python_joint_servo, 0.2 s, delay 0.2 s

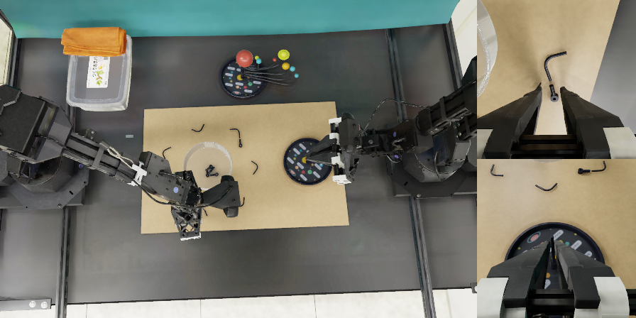R joints -2 0 79 -1 -49 1, 6 -178 53, 2 86 -51, 100 -3 -1, 1. L joints -18 17 25 0 49 -24, -114 119 20, 0 2 -100, -99 -11 0, 17. Camera -303 -6 1066, 29 0 -96, -3 -100 -1
right.servo_j([-0.031, 0.007, 1.386, -0.010, -0.856, 0.023])
right.gripper.move(0.001)
left.servo_j([-0.318, 0.303, 0.430, 0.002, 0.850, -0.418])
left.gripper.move(0.017)

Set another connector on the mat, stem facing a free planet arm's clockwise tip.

right.gripper.move(0.000)
left.servo_j([-0.262, 0.238, 0.389, -0.004, 0.942, -1.000])
left.gripper.move(0.018)
